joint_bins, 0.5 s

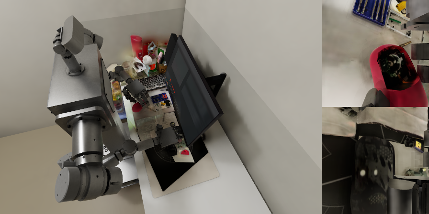R joints -138 118 -133 116 54 14 84, 356 -145 38, 10 32 -94, -90 43 5, 84, tips -59 -46 148, -84 -142 146, -60 -160 144, -6 -90 64. L joints -52 -90 -103 121 -94 -78 -75, 223 139 72, -7 -5 -100, 74 -67 -1, 48, tips -57 82 129, -68 144 127, -40 155 127, -11 105 32. Camera 181 -537 973, 16 55 -82, 96 -28 0

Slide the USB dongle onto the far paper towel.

132 124 120 117 129 151 118 179 128 128 128 128 128 128 128 128 128 128 128 128 128 128 128 128 128 128 128 92 128 128 128 128 128 128 128 128 128 128 128 128
